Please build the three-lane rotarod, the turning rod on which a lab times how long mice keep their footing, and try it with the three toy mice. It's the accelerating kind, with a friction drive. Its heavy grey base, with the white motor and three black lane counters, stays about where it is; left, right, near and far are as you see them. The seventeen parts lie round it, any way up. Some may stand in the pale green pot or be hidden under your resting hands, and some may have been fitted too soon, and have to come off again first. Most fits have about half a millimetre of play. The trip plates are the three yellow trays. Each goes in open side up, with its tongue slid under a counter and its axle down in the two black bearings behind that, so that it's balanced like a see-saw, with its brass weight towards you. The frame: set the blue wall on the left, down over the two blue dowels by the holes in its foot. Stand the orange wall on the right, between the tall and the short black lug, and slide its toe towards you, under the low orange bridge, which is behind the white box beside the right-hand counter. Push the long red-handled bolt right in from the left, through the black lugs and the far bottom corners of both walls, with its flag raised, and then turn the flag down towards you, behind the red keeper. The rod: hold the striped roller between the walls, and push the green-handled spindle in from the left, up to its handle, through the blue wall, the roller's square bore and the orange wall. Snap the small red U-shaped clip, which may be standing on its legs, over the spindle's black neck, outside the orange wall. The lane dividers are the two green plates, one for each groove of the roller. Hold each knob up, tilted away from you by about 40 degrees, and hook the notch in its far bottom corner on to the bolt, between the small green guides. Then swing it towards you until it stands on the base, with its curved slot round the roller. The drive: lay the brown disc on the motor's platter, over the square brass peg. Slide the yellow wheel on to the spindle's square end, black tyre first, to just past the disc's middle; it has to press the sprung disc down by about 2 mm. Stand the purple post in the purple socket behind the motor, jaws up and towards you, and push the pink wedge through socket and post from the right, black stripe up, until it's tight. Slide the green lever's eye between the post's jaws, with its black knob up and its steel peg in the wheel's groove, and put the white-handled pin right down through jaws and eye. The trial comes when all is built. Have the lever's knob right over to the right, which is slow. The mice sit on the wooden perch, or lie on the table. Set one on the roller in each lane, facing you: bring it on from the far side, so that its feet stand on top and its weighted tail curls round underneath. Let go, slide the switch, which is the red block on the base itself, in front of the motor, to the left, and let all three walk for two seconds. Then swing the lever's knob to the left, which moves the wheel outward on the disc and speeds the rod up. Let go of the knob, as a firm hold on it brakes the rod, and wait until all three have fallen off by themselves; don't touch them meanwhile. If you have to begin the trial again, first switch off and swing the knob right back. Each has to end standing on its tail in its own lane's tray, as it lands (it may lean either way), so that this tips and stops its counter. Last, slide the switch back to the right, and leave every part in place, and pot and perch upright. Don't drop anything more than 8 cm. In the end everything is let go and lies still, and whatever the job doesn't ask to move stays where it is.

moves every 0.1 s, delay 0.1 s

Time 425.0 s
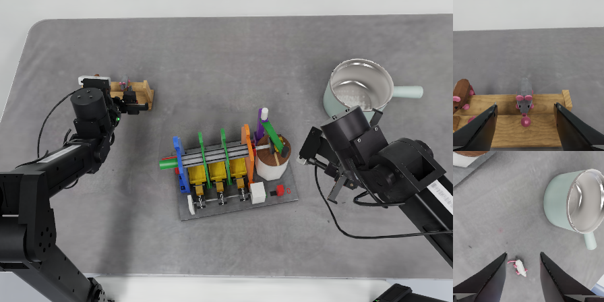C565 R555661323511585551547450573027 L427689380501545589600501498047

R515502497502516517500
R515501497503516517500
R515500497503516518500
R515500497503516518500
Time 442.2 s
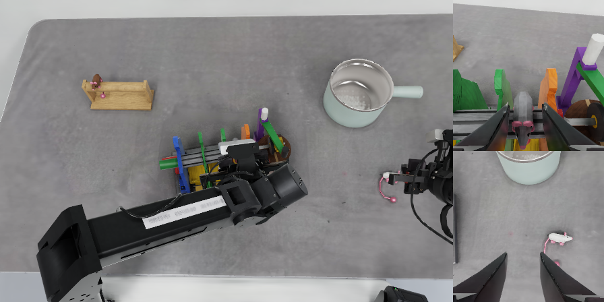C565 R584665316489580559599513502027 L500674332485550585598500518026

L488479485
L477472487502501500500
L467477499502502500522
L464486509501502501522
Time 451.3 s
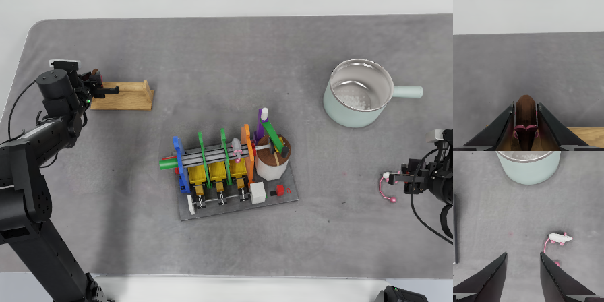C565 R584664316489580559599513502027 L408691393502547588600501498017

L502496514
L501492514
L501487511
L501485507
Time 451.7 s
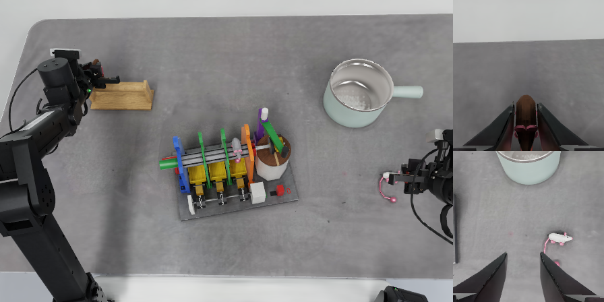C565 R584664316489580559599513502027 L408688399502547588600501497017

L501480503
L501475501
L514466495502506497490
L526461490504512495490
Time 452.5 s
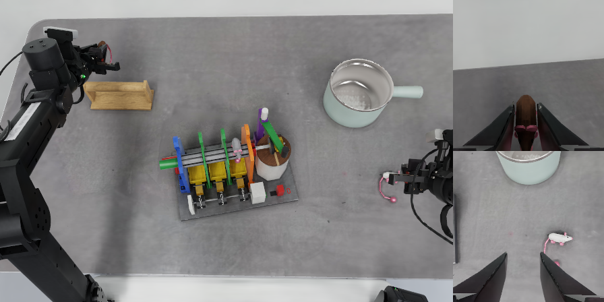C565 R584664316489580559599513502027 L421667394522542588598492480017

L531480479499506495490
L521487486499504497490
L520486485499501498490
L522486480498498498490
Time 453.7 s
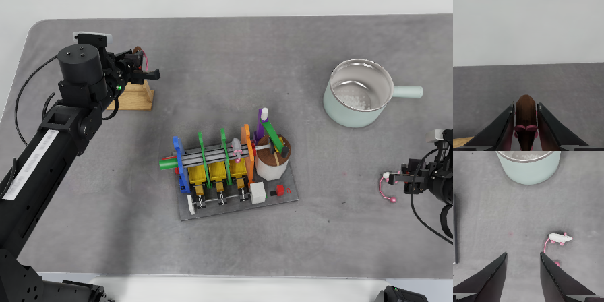C565 R584664316489580559599513502027 L448650374520543588598487484017

L522483476502486504490
L519483476505484504490
L517486475506482505490
L511488482505486504490
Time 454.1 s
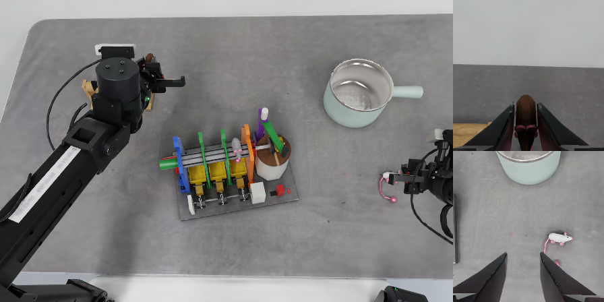C565 R584664316489580559599513502027 L457645366503540592600494499017

L511488481507486504490
L515487477510485505490
L513489481508489504490
L512490481505493501490
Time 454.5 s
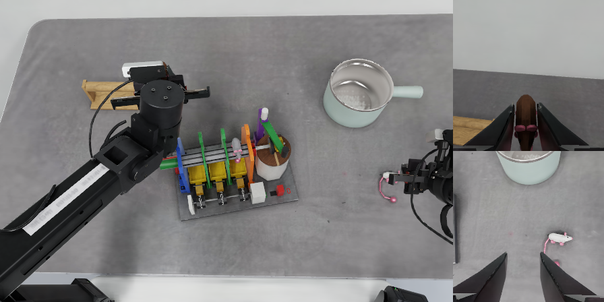C565 R584664316489580559599513502027 L464642358487531594599500513017

L517492477502496500490
L524493472
L513494481
L513501482
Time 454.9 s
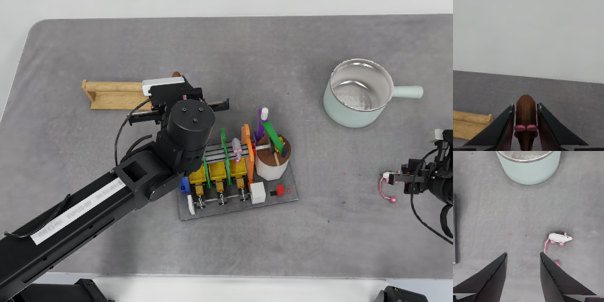C565 R584664316489580559599513502027 L472639350484528595599500516017

L518505479
L525507474
L513504483
L509512487
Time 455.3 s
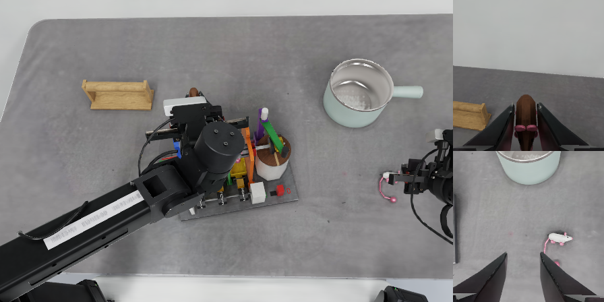C565 R584664316489580559599513502027 L481641342484528595599500516017

L510521488
L515527486
L509518491
L502513496
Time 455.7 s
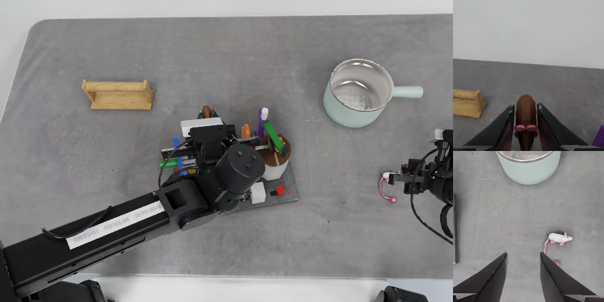C565 R584664316489580559599513502027 L486650337484528595599501516017

L499514499
L499515500
L499512500
L499509500
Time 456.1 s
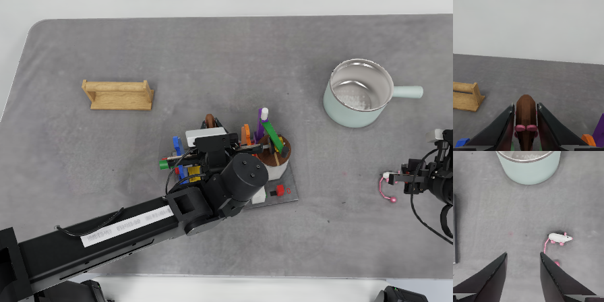C565 R584664316489580559599513502027 L486656337483528595599500517017

L499507500
L498505500
L497505500
L497505500
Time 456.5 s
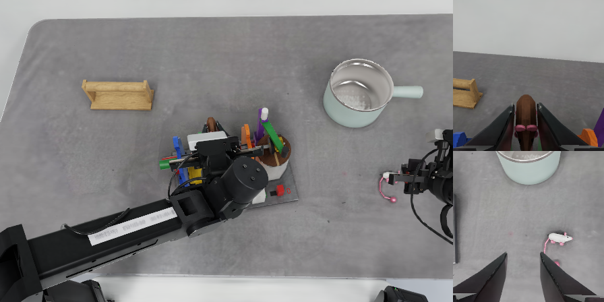C565 R584664316489580559599513502027 L487659337484528595599500517017

L498506500
L498504500
L497502500
L497499500
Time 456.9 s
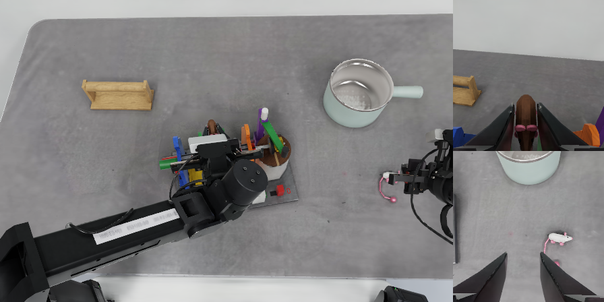C565 R584664316489580559599513502027 L487661337484527595599499517017

L497499500
L497499500
L497499500
L497499500
L498499500
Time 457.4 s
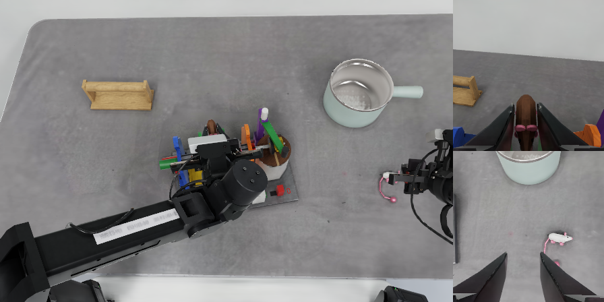C565 R584664316489580559599513502027 L487661337483527595598500518017

hold
hold
hold
hold
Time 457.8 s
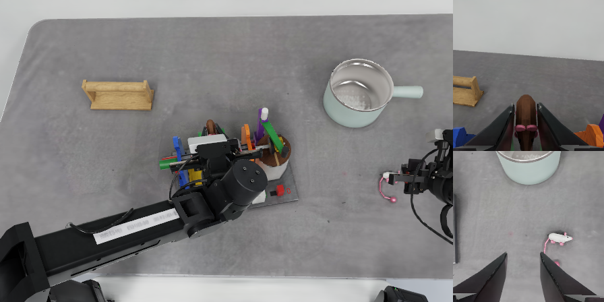C565 R584664316489580559599513502027 L486661337482527595598501518017

L500503500
L500508501
L500511502500500499490
L501512502
L502512501
L502512501
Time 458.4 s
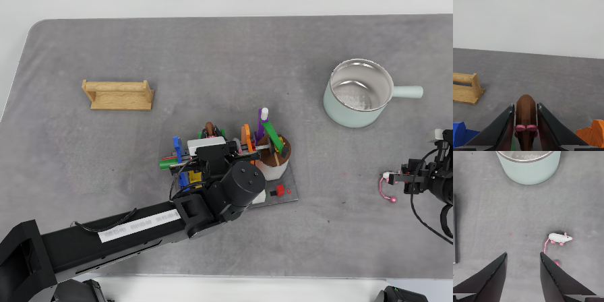C565 R584664316489580559599513502027 L486665337482527595598501519017

L502512500
L503512500
L503511498
L503509496
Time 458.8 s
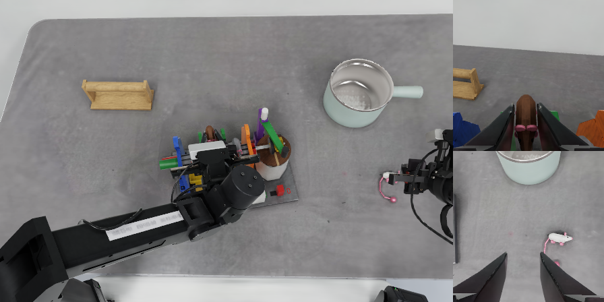C565 R584664316489580559599513502027 L485669337482527594598501519017

L504508494
L504509494
L503508493
L503506493
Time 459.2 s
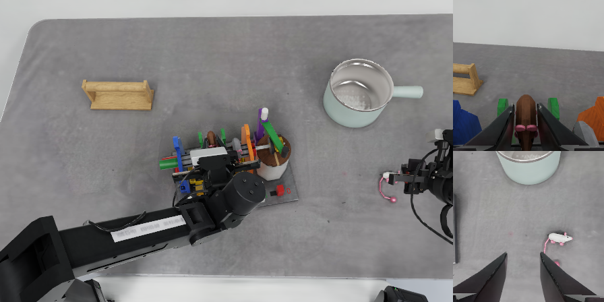C565 R584664316489580559599513502027 L486672335482527595598501518017

L503504492
L503505491
L502507491
L502507492
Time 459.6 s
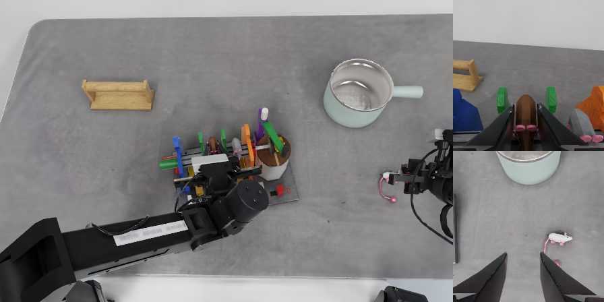C565 R584664316489580559599513502027 L487673333483527595598500518017

L502506493
L501505496495500498490
L500504500490500497490
L500505502487500497490
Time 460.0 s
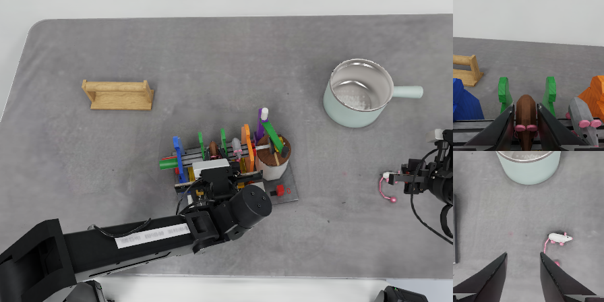C565 R584664316489580559599513502027 L487674331482530594598500518017

L500505502486500497490
L500506501486501497490
L500507501485501497490
L500506500490500498490
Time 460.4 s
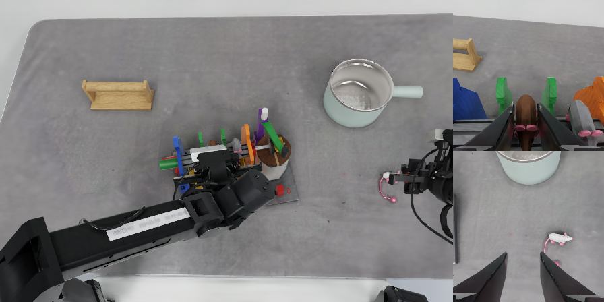C565 R584664316489580559599513502027 L487674332483545588598500519017

L501505498495500499490
L501505498498500499514
L502503499499500499509
L502502499499501499507
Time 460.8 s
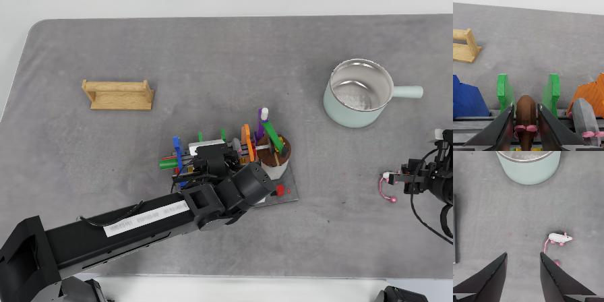C565 R584664316489580559599513502027 L487675332484550585598500519022

L502503499
L501502499
hold
hold
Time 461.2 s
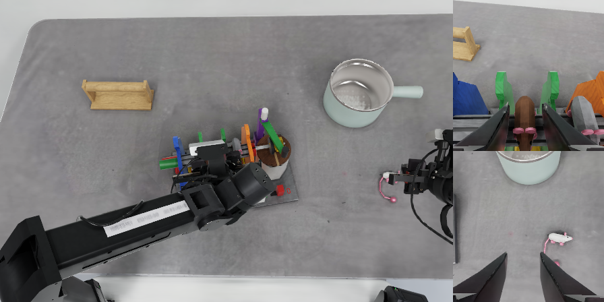C565 R584664316489580559599513502027 L487676332484551584598500518026

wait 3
R501515501498501498500 L501497495
R503530502495502497500 L502494490
R504533502495503497500 L502493489
R505532504495504497500 L500492490
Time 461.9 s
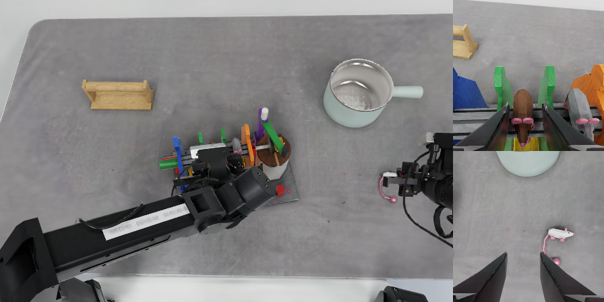C565 R584671316491583556599511500027 L488675330486552584599500517026

R505534505496504497500 L499492490
R506538505495504496500 L499491490
R504525504497503497500 L499493494
R504524504497503497500 L498494495497496497500
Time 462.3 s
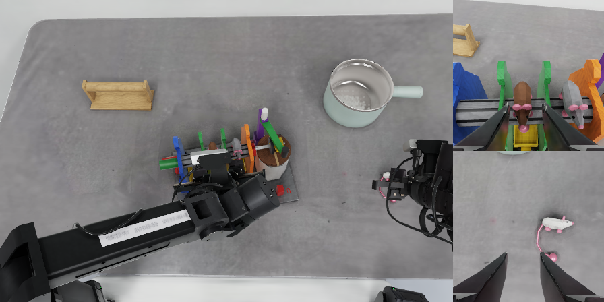C565 R586684317496587550600507496027 L489673326486552584599500517026

R505531504496503497500 L499495495494494494500
R506539503494504497500 L499497493492494492500
R504525503496503497500 L498502495493495495500
R504524504497503497500 L498501494492494494516
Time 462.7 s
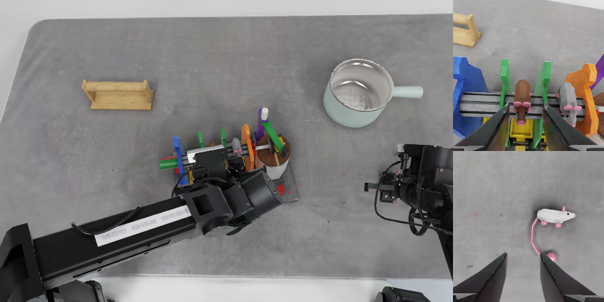C565 R587696317500590544600504492027 L489670324486558580597493522026

R504531504496503497500 L499499493489493491516
R504528502496503497500 L499499494491494492509
R503512502 L499499493490493492500
R502502502 L499498492488492490500
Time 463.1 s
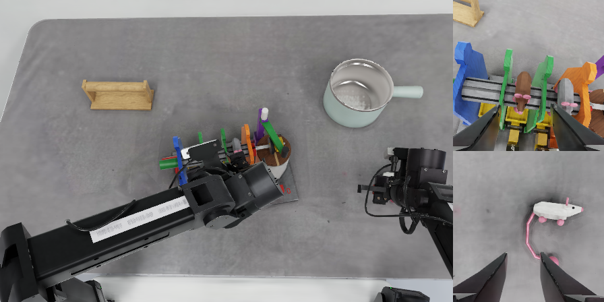C565 R588705318504592540599500489027 L489669322487568572594486530041

L499496491486490488500
R501502499 L498496490485490487500
R501502499 L499496490485490488500
R501502499 L499496490485490488500
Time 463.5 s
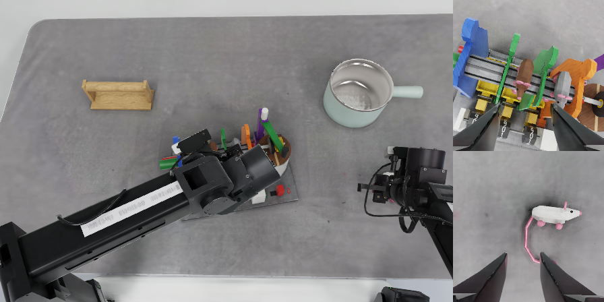C565 R588705319505591541599500489027 L490667320492581558587477543041

R500501499 L499495491485490488500
L499495491484490488500
L499494492485490488500
L499495491485491488500
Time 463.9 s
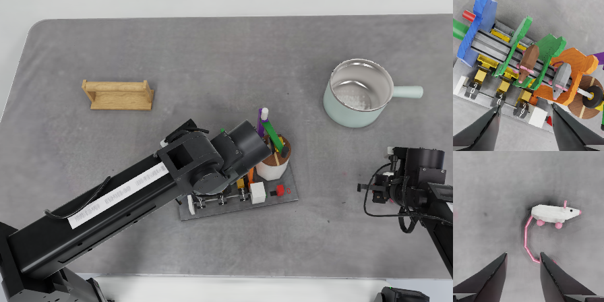C565 R588705319505591540599499489027 L491664317501591542577472558041

L499494492485491488500
L499493493485490487500
L500493494484490487500
L500493493484491488500
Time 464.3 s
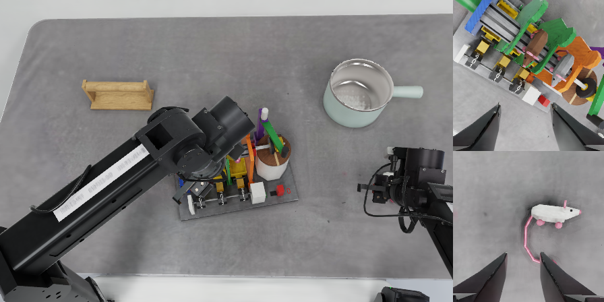C565 R588705319505591540599499489027 L491660315514595526564471571041

L500492493485491488500
L500492494485491488500
L500491495484490487500
L500491495484490487500
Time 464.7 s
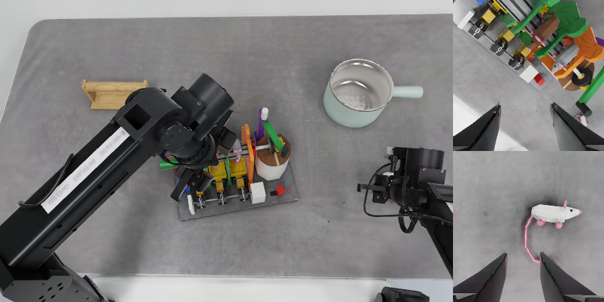C565 R588705319505591540599499489027 L491657313528595512551475582041

L500491495484491487500
L501491495484491487500
L501490496484491487500
L501490496484491488500
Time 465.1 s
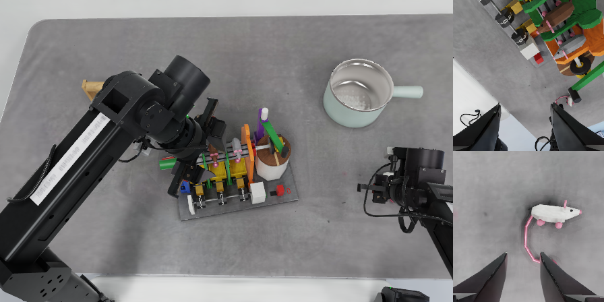C565 R588705319505591540599499489027 L492653313544590499537483592041

L501489496484491487500
L501490496484491487500
L501489496484491487500
L501487496485491486500
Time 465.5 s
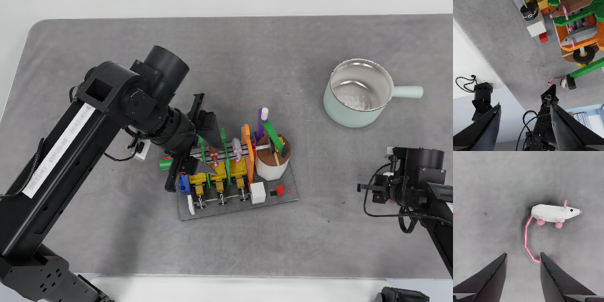C565 R588705319505591540599499489027 L492649312558580489524496597041

L502487496485490486500
L502487496485490486500
L502491497490494491500
L501492497490495492500
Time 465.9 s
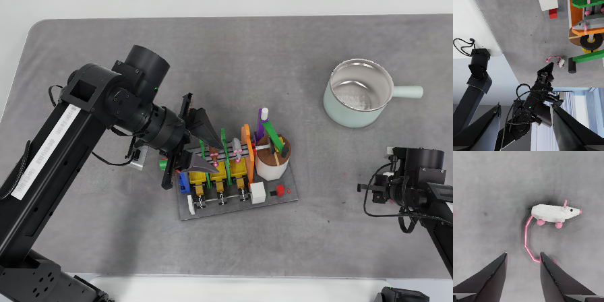C565 R588705319505591540599499489027 L493645311572567484514508599041

L501492497489494491500
L501491497489494491500
L501490497489494491500
L501490497489494490500
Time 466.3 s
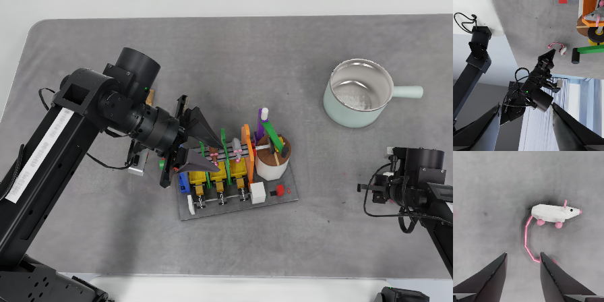C565 R588705319505591540599499489027 L493642311580558483508518598041

L501491497489494490500
L501493498493496494500
L501496498496498497500
L500498499
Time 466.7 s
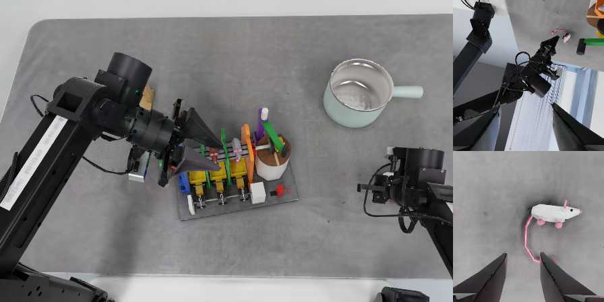C565 R588705319505591540599499489027 L493640310585549483504526597041

L500498498
L500498498
hold
hold
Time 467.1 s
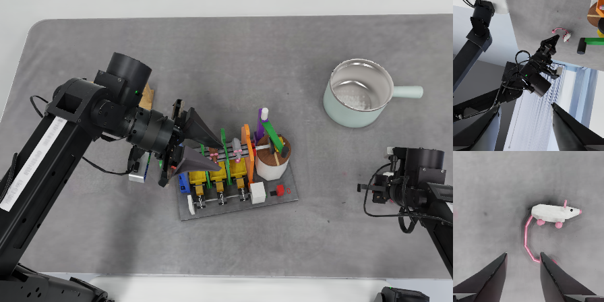C565 R588705319505591540599499489027 L493640310586548483504526596041

hold
hold
hold
hold
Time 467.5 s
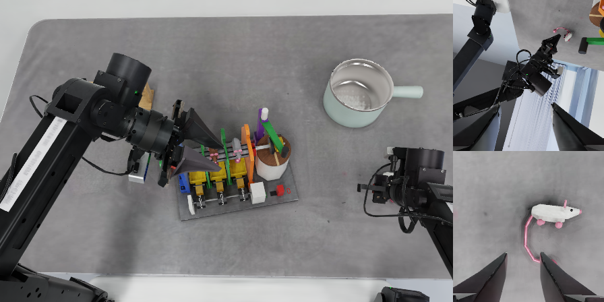C565 R588705319505591540599499489027 L493639310586548483504527596041

R504501503503501496535
R508502507507503492535
R511502511510505489523
R512500514512506489505
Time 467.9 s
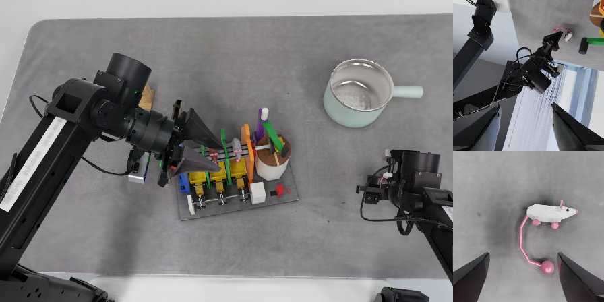C565 R589707319511590543599494487059 L493639310586548483504528596041

R511499514511505490500
R510497512510504491500
R508498511508504493500
R508499509507504493500
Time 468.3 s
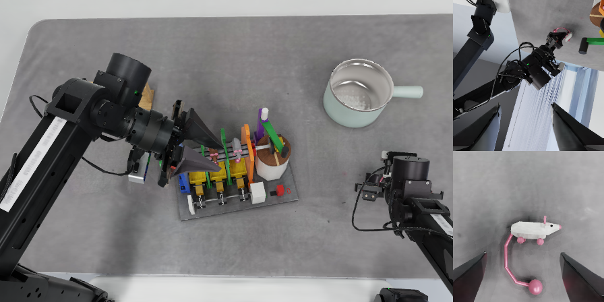C565 R593708322524582552597483481062 L493639310586548483504528596041

R508499509507504493500
R508498509507503493500
R506498508506503495500
R503497505504502497500
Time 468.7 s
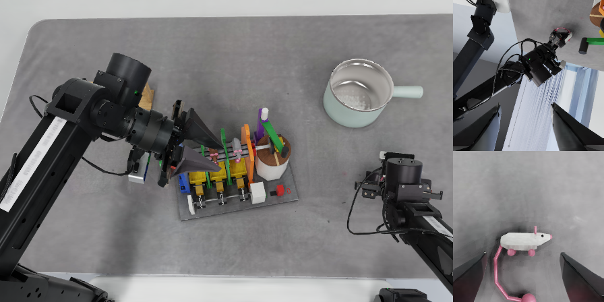C565 R595708324533576556594477476062 L493639310586548483504528596041

R501498503
R501498502
R501498502
R501499501
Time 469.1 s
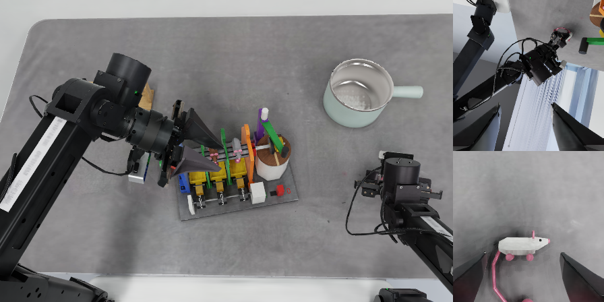C565 R595708325535575557594476474062 L493639310586548483504528596041

hold
hold
hold
R502503504
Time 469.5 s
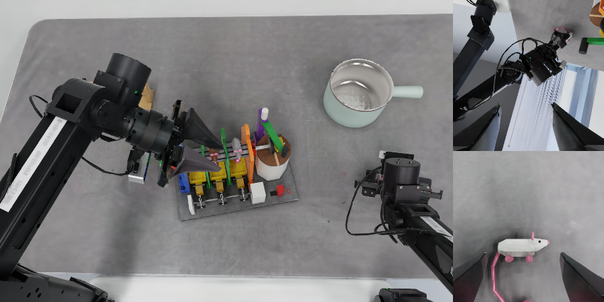C565 R595708325535574557593476474062 L493639310586548483504528596041

R504506506
R504506506500499501500
R502504507
R501504507
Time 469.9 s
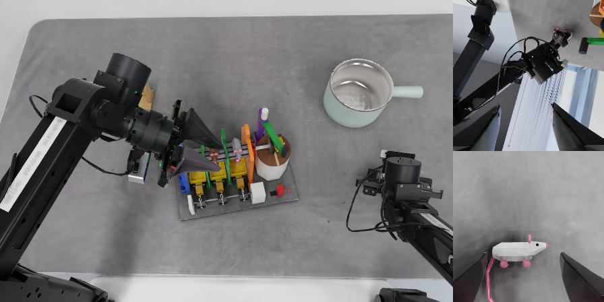C565 R597710326536574557593476472062 L493639310586548483504528596041

R501504506
R501503506
R500503506
R500502505
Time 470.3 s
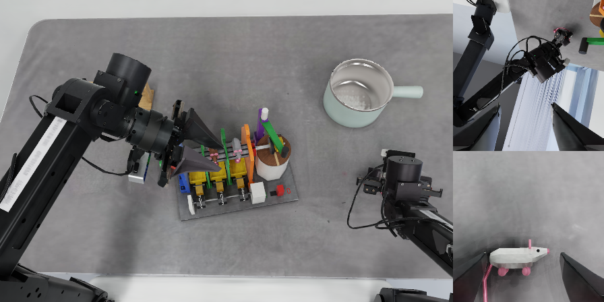C565 R598712328535575557593477473062 L493639310586548483504528596041

R500502505
R499500504
R499500503
R499499502500499500483
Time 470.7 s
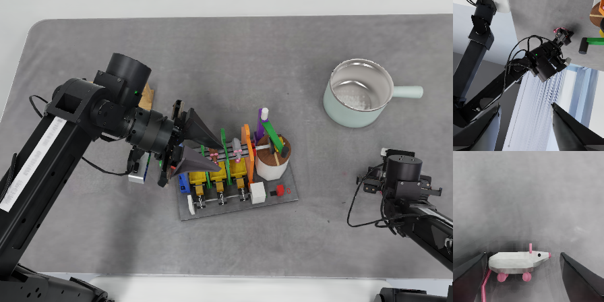C565 R598713329535574557593477473062 L493639310586548483504528596041

R498499502500499500483
R498500501500499500489
R499501500499499500494
R499501500499499500494
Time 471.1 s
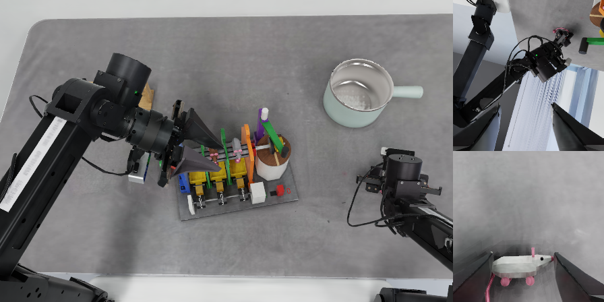C565 R598712329535574557593477473051 L493639310586548483504528596041

R499501500499499500494
R499501500500499500504
hold
hold
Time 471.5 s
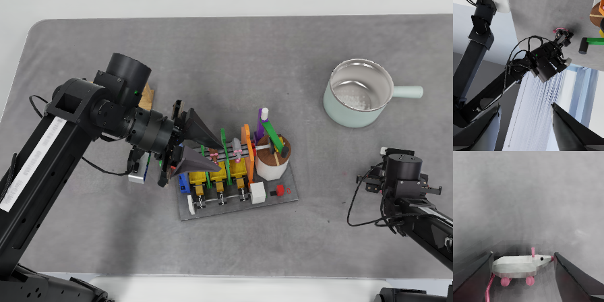C565 R598712329535574557594477473051 L493639310586548483504528596041

hold
hold
R500496500
R500492500
R501488500
